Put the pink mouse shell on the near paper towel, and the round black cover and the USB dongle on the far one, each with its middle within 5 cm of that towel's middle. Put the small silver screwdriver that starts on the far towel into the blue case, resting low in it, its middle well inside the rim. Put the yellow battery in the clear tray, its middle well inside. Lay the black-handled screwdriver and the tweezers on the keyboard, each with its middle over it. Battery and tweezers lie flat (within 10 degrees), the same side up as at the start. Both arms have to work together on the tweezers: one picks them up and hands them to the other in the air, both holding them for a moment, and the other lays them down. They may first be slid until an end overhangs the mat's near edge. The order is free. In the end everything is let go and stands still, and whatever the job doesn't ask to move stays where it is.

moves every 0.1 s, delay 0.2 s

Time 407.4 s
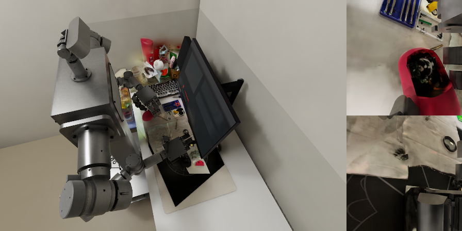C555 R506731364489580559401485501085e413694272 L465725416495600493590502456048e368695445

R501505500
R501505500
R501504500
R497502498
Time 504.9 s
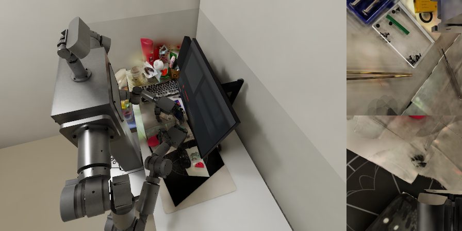C555 R498731365474597502412477458111e463700255 L495736405485596478599515495097e385688422

R500497500
R500494500
R500493500
R500495500
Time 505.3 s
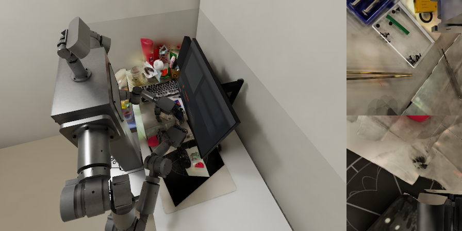C555 R498730365474597501412477458111e464700255 L495736405485596478599515495097e385688422

R502496501501501499494
R503497501502502499494
R503498501502502499500e484503502
R503498502502502499500e483503503
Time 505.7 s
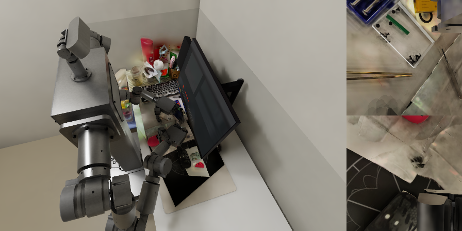C555 R498729365475597501412478458104e464700255 L495736405485596478599515495097e385688422

R502498502502502500500
R503498501502502499500
R502499501
R501499501501501499494
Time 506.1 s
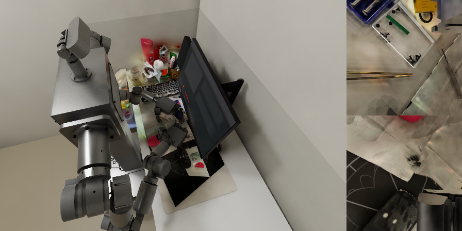C555 R499728365477597505410480460104e458701257 L495736405485596478599515495097e385688422

R502499501501502499494
R502499501
R501499501501501499500
R501499501e488501503
